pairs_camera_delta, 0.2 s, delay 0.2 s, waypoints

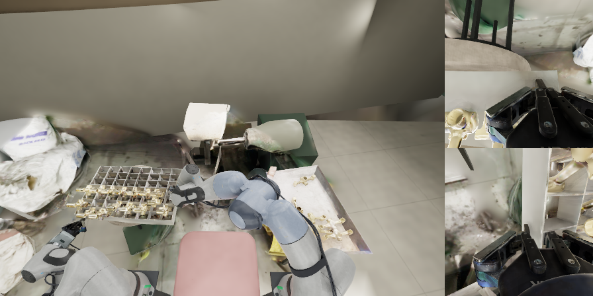R -282 300 1227, -39 58 72, -92 -27 -28, 24. L -791 408 1124, -2 -33 94, -100 -1 -2, 0. Camera 1672, 1 -64 -77

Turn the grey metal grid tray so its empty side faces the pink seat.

R: position x=-14 y=+21 z=-24 rotation rx=-0.8 ry=+1.0 rz=+1.3 grip=-1 | L: position x=-1 y=-35 z=+9 rotation rx=+1.1 ry=+1.9 rz=+2.4
